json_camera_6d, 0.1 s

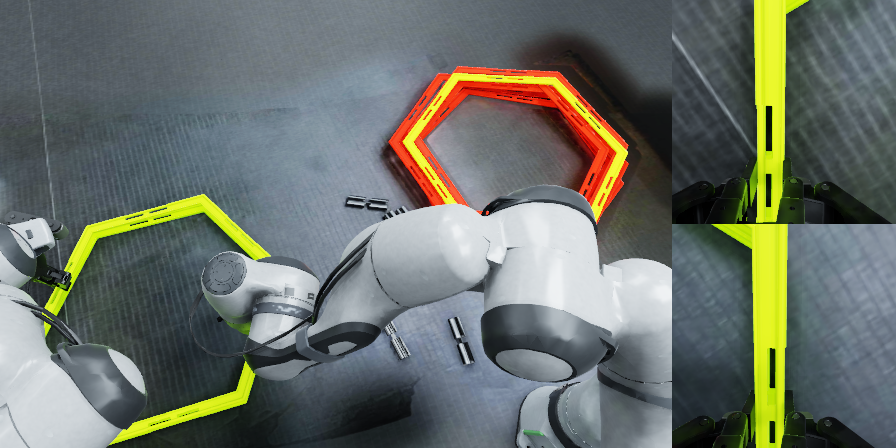R -160 228 1004, 2 44 90, 97 20 -12, 25. L -622 135 1054, 3 42 91, 97 20 -12, 24. Camera 1029, 0 -46 -89
{"right": {"position": [-0.160, 0.228, 1.004], "rotation": [0.235, -0.873, 0.427, 0.972, 0.202, -0.122], "gripper": 0.025}, "left": {"position": [-0.622, 0.135, 1.054], "rotation": [0.228, -0.884, 0.407, 0.973, 0.195, -0.121], "gripper": 0.024}}

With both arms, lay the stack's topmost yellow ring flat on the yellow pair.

{"right": {"position": [-0.165, 0.229, 1.015], "rotation": [0.233, -0.871, 0.432, 0.972, 0.207, -0.108], "gripper": 0.000}, "left": {"position": [-0.623, 0.139, 1.059], "rotation": [0.232, -0.881, 0.413, 0.972, 0.199, -0.122], "gripper": 0.000}}
